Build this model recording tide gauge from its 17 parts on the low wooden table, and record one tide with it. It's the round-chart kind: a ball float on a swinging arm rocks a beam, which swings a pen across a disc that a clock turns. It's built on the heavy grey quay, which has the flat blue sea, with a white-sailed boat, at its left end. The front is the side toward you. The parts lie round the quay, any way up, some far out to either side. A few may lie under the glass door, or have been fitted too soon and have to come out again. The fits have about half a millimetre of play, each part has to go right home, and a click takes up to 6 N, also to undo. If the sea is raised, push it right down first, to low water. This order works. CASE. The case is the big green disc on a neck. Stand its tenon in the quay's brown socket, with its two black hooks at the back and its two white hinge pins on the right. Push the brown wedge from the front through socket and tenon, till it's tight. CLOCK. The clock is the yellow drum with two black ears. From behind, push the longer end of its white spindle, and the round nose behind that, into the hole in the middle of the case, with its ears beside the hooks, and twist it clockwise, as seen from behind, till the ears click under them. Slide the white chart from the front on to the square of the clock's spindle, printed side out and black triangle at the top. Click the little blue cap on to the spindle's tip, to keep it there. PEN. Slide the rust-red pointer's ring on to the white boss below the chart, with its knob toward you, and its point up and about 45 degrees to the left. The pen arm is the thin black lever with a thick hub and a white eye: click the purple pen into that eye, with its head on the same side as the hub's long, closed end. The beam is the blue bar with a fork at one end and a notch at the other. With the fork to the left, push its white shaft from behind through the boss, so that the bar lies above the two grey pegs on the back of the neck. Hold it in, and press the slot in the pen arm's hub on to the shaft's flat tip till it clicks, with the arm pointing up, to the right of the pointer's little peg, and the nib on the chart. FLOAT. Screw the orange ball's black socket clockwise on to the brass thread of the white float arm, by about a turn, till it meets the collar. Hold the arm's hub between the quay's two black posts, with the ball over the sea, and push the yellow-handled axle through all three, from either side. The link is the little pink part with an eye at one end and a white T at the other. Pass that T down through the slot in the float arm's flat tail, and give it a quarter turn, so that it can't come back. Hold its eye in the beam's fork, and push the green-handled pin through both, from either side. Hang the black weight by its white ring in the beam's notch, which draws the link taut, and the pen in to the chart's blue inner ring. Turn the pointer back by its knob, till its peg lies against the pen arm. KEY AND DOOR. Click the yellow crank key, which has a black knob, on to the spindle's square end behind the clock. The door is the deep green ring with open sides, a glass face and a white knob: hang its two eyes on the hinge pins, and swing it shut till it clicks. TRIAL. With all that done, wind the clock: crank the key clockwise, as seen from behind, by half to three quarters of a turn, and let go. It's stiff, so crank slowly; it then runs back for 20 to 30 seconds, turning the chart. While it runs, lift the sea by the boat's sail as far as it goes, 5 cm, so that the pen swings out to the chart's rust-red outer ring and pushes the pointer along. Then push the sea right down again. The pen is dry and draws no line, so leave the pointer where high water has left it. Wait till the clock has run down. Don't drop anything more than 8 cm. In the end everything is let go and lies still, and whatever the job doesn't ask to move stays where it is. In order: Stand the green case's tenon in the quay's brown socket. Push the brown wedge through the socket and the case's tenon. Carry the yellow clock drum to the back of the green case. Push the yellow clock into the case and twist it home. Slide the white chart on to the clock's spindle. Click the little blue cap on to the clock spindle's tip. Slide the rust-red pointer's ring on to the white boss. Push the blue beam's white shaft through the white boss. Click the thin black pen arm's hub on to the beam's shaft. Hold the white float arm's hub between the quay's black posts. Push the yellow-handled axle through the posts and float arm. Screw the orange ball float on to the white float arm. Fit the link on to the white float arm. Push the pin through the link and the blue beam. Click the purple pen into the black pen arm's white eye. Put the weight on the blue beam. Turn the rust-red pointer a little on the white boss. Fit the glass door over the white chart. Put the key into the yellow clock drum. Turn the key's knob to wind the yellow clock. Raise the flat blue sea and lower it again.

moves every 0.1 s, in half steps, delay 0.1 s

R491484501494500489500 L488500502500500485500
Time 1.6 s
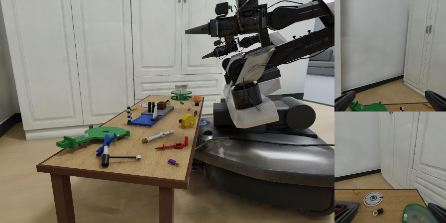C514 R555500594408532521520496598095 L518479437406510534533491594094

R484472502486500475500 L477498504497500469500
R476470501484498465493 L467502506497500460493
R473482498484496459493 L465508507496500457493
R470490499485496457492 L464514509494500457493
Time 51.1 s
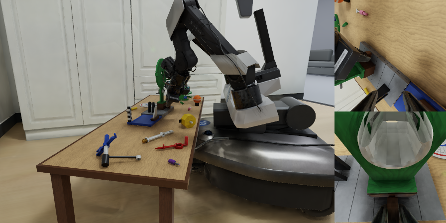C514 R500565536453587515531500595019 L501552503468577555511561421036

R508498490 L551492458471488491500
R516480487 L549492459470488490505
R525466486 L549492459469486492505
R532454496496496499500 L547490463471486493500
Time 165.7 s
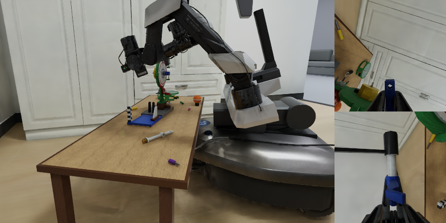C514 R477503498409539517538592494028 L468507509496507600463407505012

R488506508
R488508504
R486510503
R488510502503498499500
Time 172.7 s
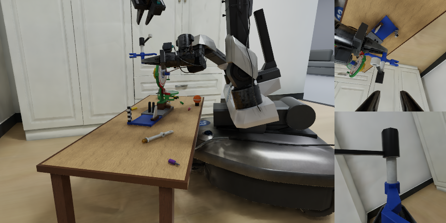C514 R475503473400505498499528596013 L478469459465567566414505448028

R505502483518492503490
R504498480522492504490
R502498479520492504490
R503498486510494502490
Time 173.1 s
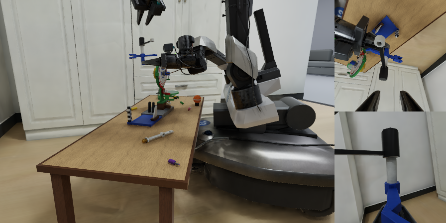C514 R475503470400504493494512599013 L478470459465567566414506449028

R503500486512494503490
R504500484518492503490
R503500482518492503490
R503500482516492502490
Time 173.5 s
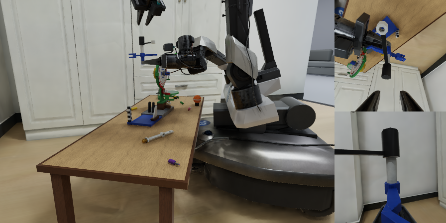C514 R475503467401503489489501599013 L478470459465567566415506449028

R503498488508496501490
R502498494
R503498497
hold
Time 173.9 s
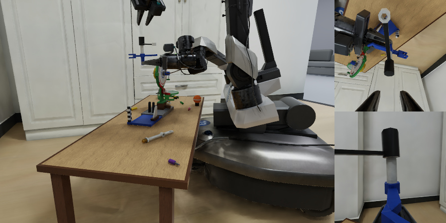C514 R475504465401503487487496599013 L478470459465567566415506448028

hold
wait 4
L496524509502498501500
L495542517503496503500
L500548522
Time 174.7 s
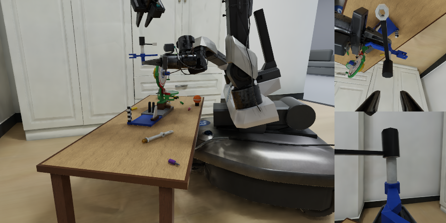C514 R476503465401503487487495599013 L477473460464567565416507447028

L504522517
L499514513501500503500
L497516514
L497520514
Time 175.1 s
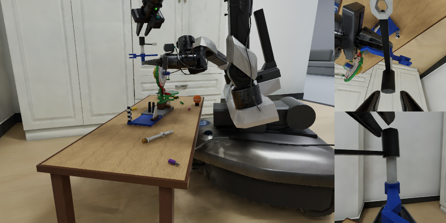C514 R476503465401503487487495599013 L476479463463566565416507446028

L497516512
L496512509501498503500
L496510509
L498508510
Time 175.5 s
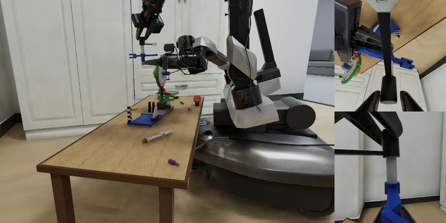C514 R476503465401503487487495599013 L476482465462566565417507445028

L496508511
L494508509
L496506505500502500471
L499502502500502500471
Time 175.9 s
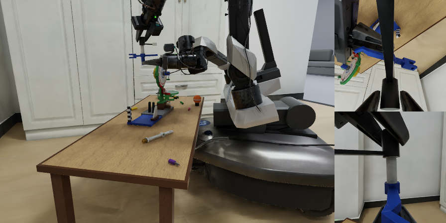C514 R476503465401503487487495599013 L475484466462566565417506445024

L499500502500500500480
L497500501500500500480
L499500502500500500480
hold
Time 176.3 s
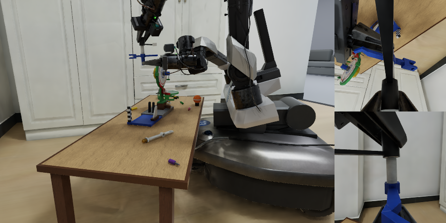C514 R476504465401503487487495599013 L475484466462566565417506445020

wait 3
L501492498
L501486498501502503490
L499482497
L499482497
L499486497
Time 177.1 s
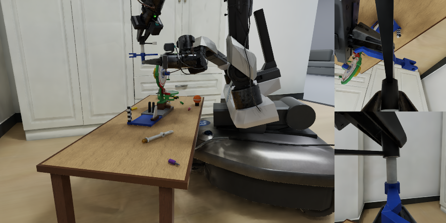C514 R476503465401502487487496599013 L475483466463566565416507446020

R499504502 L497490497
R499506502 L499492497
L499494497
L497494497
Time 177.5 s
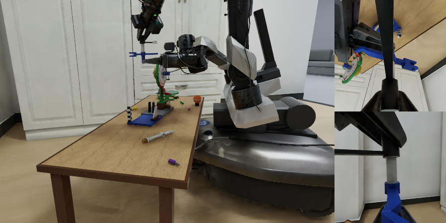C514 R476502465401502487487497599013 L475482466464566566416507446020

L497494497
L498494499
L498494499
L498494499
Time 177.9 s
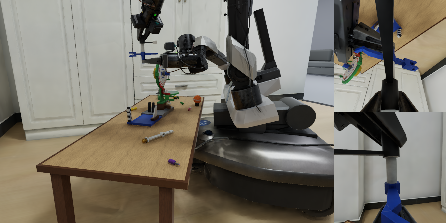C514 R476502465401502486486496599013 L475482466464566566416507446020

L498496499
L498496499
L498496499
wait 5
L498490499500498500490
L496480499
R500504500 L496474499
R497510501 L496470499
R497518501 L494478498
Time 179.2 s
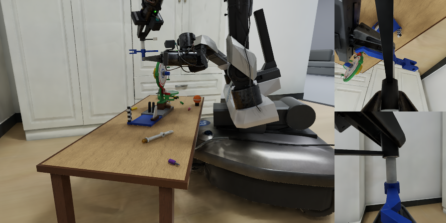C514 R476499465401500486486498599012 L476479466464567565416508446020

R497524503 L494486500
R499530504506502496490 L494492500
R499530504506502496490 L496492500
R497530503506502496490 L496492500
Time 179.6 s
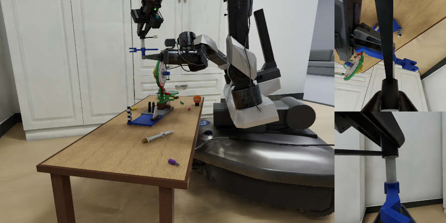C514 R476498464401499485485498599012 L476478466464567565416508446020

R497530503504502495490 L494492500
R499528504504502495490 L496492500
R499530504506502496490 L496492500
R498524499
R500486496 L511524500498502488490
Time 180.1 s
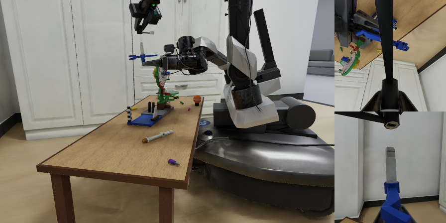C514 R476506465401504487487494599012 L473473466459563566416503445020

R498468499494498504490 L511524500498502488490
R500468500494498504490 L506516500499500493490
R500476500 L504508501
R503490499 L502504501
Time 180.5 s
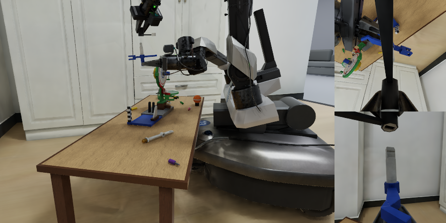C514 R475504465401503487487495599012 L475476466461565565416506445020

hold
hold
hold
hold
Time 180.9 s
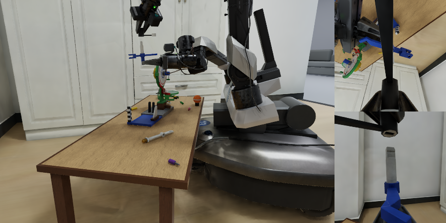C514 R476503465401503486486495599012 L475476466462565565417506445020

R474502507510492506490
R447502515523484513490
R434488525529484518490
R432470531529486518490
R442452526526484521490
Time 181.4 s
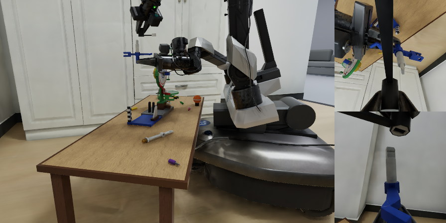C514 R469501465404495473475478594012 L475476465462565565417506445020

R449440525523484524490
R453440526523486524490
R455444527525488525490
R458444530524488527490
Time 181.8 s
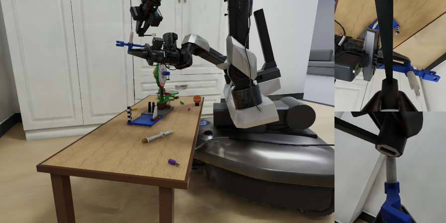C514 R462492466410486458468457584012 L475476465462565565417506445020

R461442532524488527490
R466444536524490527490
R468444537523490529490
R473444536520490530490
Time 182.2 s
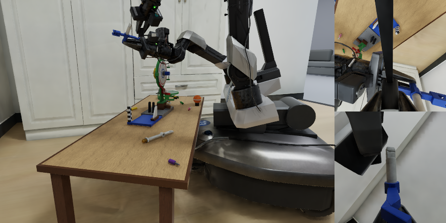C514 R458482469419478445470437571012 L475476465462565565417506445020

R474450537520490530490
R480450539522490530490 L507514516499514508490
R482450540522490530490 L512530530500528517490
R485448543520492532490 L515538538501534520490
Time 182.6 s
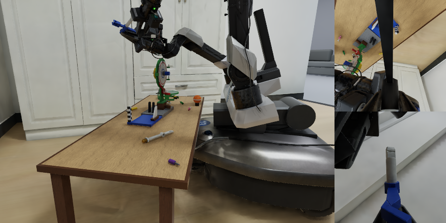C514 R456473473431471433479421557012 L475478467463564567413502450020

R487450544520492532490 L516538536499534519490
R490456546518492531490 L514538536498534521490
R491458548518492531490 L514538536500534522490
R483486560517490522490 L514540536499532519490
